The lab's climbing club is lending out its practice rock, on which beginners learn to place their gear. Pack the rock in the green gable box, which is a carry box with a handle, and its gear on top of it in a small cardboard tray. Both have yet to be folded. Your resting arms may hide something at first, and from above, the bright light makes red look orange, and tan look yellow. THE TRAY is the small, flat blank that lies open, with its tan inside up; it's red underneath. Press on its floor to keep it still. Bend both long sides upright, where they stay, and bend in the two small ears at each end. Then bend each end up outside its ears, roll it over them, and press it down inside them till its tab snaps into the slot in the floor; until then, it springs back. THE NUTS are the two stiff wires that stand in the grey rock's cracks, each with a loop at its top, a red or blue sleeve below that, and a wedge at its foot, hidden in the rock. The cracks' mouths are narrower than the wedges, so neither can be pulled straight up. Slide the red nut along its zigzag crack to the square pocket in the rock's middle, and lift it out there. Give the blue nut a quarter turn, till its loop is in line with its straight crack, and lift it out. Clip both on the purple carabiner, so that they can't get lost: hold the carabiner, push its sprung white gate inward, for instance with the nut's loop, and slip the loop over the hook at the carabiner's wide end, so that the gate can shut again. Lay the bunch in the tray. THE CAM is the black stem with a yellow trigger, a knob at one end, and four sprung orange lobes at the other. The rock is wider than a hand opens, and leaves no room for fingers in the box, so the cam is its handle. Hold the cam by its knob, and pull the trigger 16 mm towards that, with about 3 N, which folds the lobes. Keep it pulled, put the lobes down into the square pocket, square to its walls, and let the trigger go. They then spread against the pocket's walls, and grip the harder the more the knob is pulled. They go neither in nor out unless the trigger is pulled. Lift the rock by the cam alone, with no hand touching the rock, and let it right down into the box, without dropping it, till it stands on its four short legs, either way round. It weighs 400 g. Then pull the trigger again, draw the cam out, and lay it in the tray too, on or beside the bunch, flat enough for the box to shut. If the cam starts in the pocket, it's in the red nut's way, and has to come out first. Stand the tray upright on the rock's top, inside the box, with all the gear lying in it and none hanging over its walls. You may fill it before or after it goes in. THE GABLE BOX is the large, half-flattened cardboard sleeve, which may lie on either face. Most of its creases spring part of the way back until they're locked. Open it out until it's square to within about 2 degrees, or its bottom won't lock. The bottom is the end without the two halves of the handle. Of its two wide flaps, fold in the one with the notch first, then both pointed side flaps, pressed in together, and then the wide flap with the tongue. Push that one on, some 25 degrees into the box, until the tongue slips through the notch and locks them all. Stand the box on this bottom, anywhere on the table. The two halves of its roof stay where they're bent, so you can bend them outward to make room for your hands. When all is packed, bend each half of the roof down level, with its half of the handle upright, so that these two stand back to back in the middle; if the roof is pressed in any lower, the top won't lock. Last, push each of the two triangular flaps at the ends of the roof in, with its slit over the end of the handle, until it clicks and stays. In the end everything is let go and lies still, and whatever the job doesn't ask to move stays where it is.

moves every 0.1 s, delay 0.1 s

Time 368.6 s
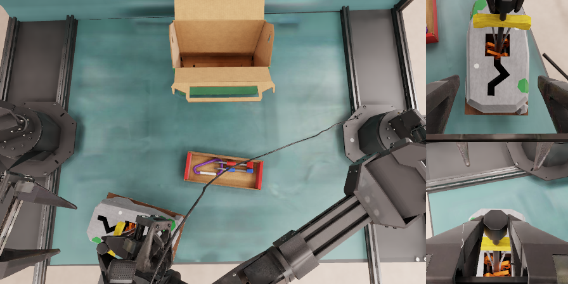C578 R455608223415547525526496596018 L438610230571567480473500404069

R499479503500500504490
R499480503500500504490
R499481503500500504490
R499481502500500504490
R499481502500500504490
R499480502499500504490
R499480502499499504490
R499481502500499504490
R499481502500500504490
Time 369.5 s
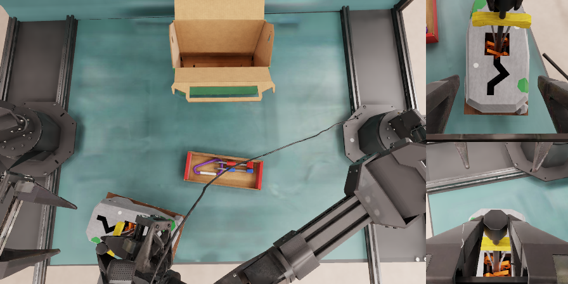C578 R455607223415547525526496596018 L438610230571567480473500404069

R500481503500500504490
R500482503500500503490
R500481502500500503490
R500482502499500503490
R499482502499499504490
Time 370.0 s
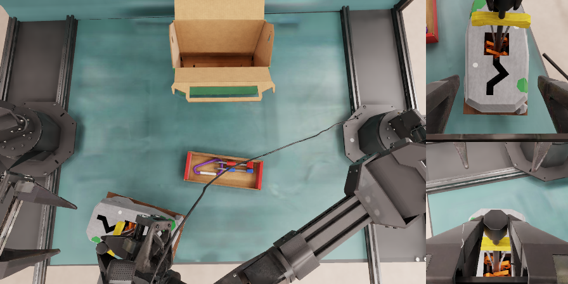C578 R455607223416547526527496596018 L438610230571567480473500404069

R499482502500499504490
R499481502500499504490
R500481503500500504490
R500481503500500504490
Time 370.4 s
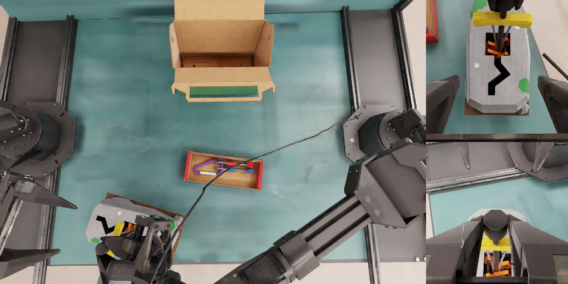C578 R455607223415547525526496596018 L438610230571567480473500404069

R500482503500500503490
R500482503499500503490
R500482503499500503490
R499482503500500504490
R499481503500500504490
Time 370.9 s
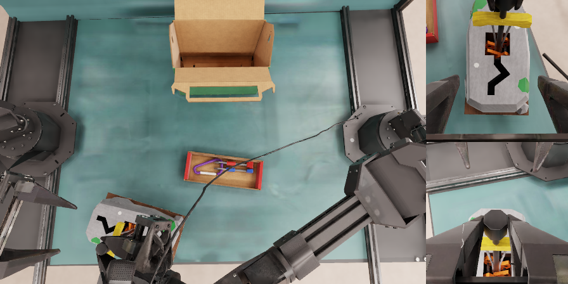C578 R455607223415547525526496596018 L438610230571567480473500404069

R499482503500500504490
R499482503500500503490
R500482502500500503490
R507464513500499505490 L484480508500499501500
R515448523500497505490 L468462516499499502500
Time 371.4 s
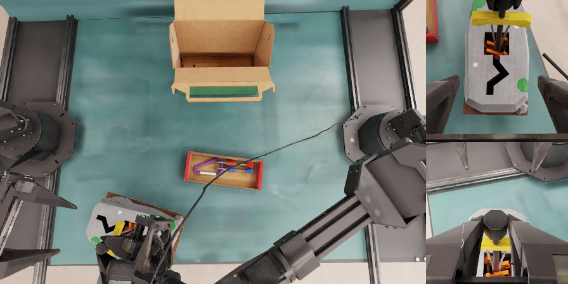C578 R455607223416547525526495596018 L438609230571567480473500404069

R521431531499497506490 L476460535499497506500
R522423535499497506490 L494470552500494510500
R522429537499497505490 L506484542500492508500
R522436536500497504490 L505492521498494504500
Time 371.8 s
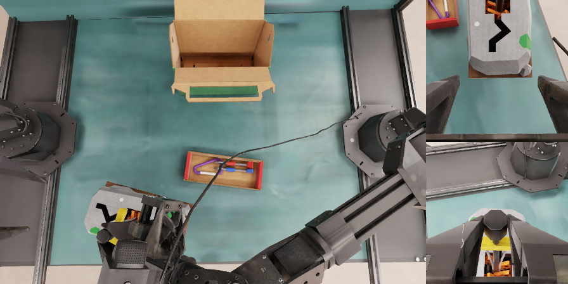C578 R461591232414546522523496597018 L432599243567572484477500403069

R522439537499496503490 L499496501
R521441539499496503490 L500497498
R520441541499497504490 L500497498
R519442543499497504490 L500497498
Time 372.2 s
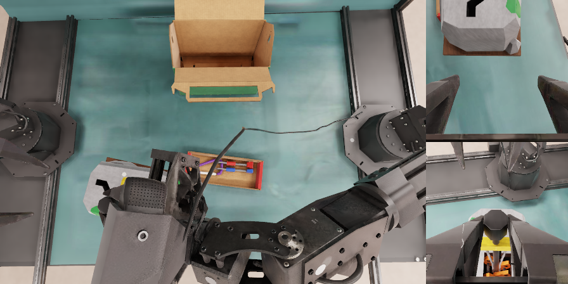C578 R468575243413546519519496598018 L432598246566574486479499402069

R519443543499497504490 L500497498
R519444545499497504490 L501497498
R520445547499497505490 L501497498
R522448549498497505490 L501497498
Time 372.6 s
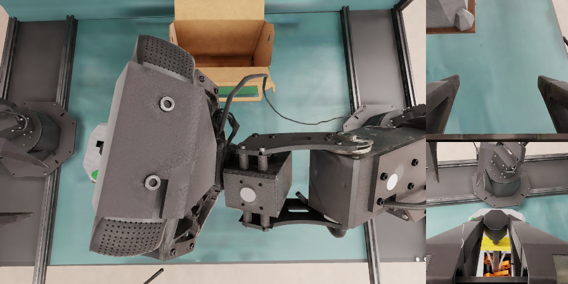C578 R473561258413546515515495599018 L432598246566574485479499402069

R522458551498497504490 L508494521499496503500
R523467553499497503490 L516492544499491507500
R523477554499496503490 L523491563498484507500
R523485555499496503490 L524491566497481507500
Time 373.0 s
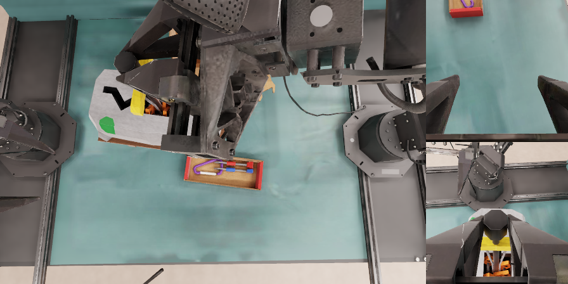C578 R480550276412545512511496599018 L436597255562577490484500401069

R523489555499497503490 L524492562497482506500
R523491555499497503490 L526493561497483505500
R523493553498496503490 L526493561496487502500
R523493554498497503490 L526492562495489500500
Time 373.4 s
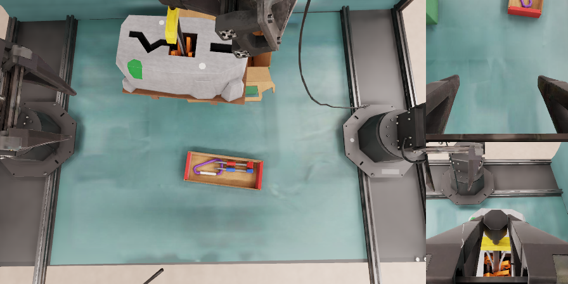C578 R489548296411546508507495600018 L445595279557582502503500400069

R522495554497497503490 L525489563495492496500
R522496553498497503490 L526488562496496493500
R519504554497496502490 L526487562498499490500
R518509556497496501490 L527487562499501488500
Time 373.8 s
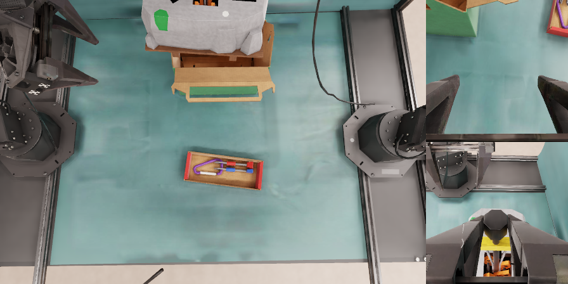C578 R497549316411545505503495600018 L453594302558581504510498400069

R514521540497496502490 L528487561501503486500
R509533524497495503490 L529489561502505484500
R503525507497496503490 L538504546502504487500
R502505498497498504490 L547520531501503490500
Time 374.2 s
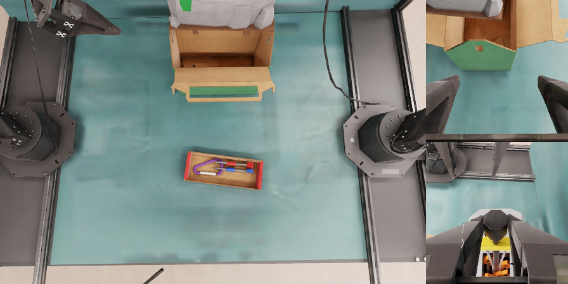C578 R503558331411546501499495600018 L462593324568573502504500400069

R500492496498499504490 L536515512500502493500
R499492497498500504490 L519503501499501495500
R498493498499500503490 L506496498499500496500
R498493498499500503490 L503495497
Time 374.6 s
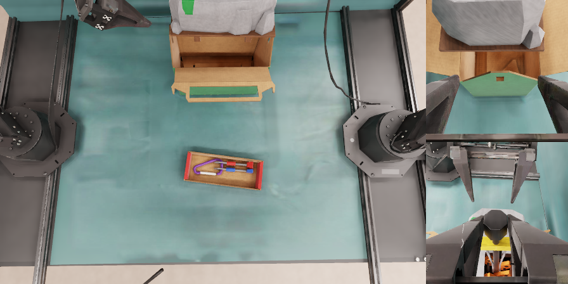C578 R504559330411545500498497600018 L472598330572569501501501400069

R498493498499499503490 L502495497
R498493498499500503490 L501496497
R498493498499500503490 L501496497
R498493498499499503490 L501496497
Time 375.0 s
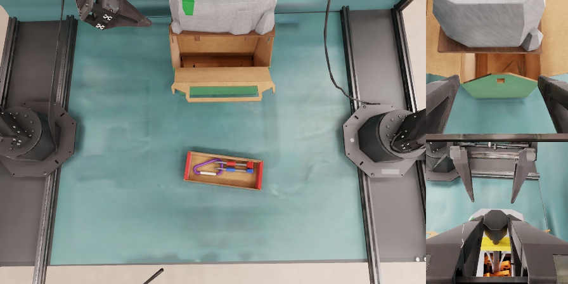C578 R504559330411546500498497600018 L473598330573569502501501400069

R498493498499499503490 L501496497
R498492498499500504490 L501496497
R497493498499500503490 L501496497
R497493498499500503490 L501496497
R498493498499499503490 L500497497
R498493498499499503490 L500497498
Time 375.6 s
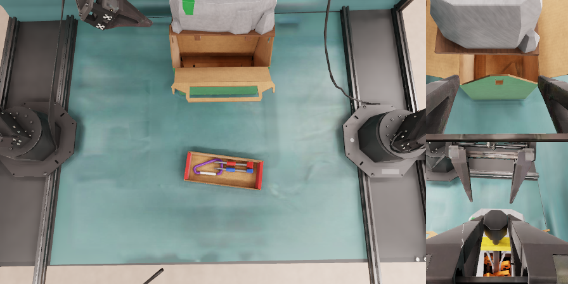C578 R504559330411546500498496600018 L473598329573568501502500400069

R498493498499499503490 L500497499
R497493498499499503490 L500497499
R497493498499500503490 L500497499
R497493498499500503490 L500497499
R498493498499499503490 L500497499
R497493498499499503490 L500496499
R497493498499500503490 L500497499
R497493498499499503490 L499497499
R497493498499499503490 L500497499
R497493498499500503490 L500497499
R497492498498500504490 L500496499
R496491492498498504490 L500495499
R495489485498497505490 L500493498
R495493484499497504490 L500493498
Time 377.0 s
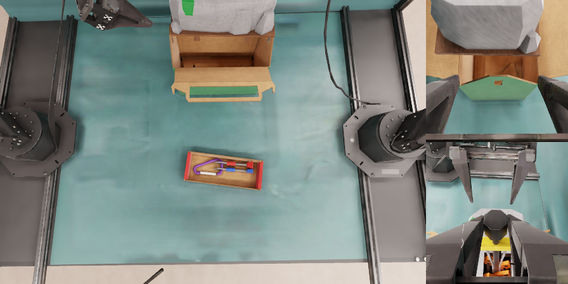C578 R504559330411545500498497600018 L473598329573568501502499400069

R494496484499498503490 L500493499
R495497490 L500492499
R497496495 L501492499
R498506498 L501493499
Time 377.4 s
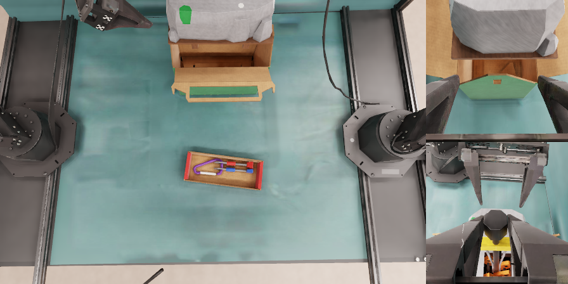C578 R503559326411545498496496600018 L473598329573568500501499400069

R498515499499500503490 L500493499
R497522499 L501493499
R497524499498500503490 L501492499
R497524499498500503490 L501493499
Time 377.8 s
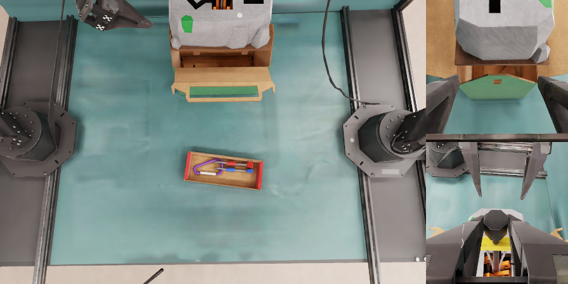C578 R503567326411545498496496600018 L473598329573568500501499400069

R497524499498501503490 L501492500
R497524500498501503490 L501492499
R497524499 L500493500
R496529500498500502490 L500493500
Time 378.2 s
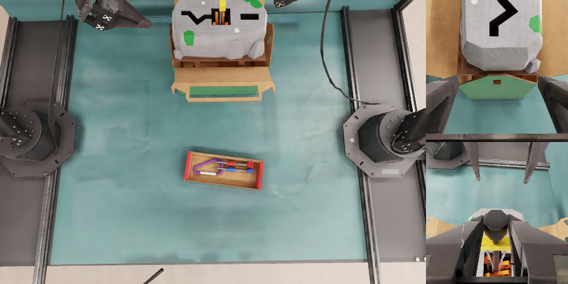C578 R503577326411545498496496600018 L473598329573568500501499400069

R495532501498501501490 L501494500
R494529502 L500494500
R494528501 L509507500
R494529500497500501490 L518518501500500500500
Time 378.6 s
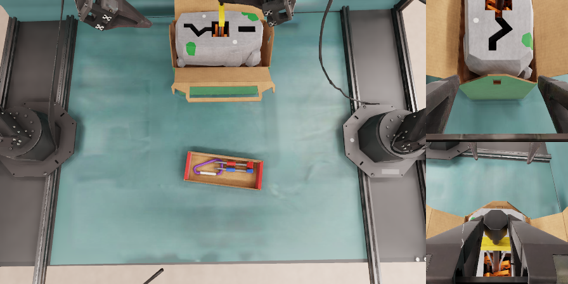C578 R503587327411545499497495600018 L473598329574568501502500400069

R495529500497500500490 L523528500498501502500
R495533501497501500490 L526532499
R495537501497501500490 L529532499
R495530500496501500490 L521522499
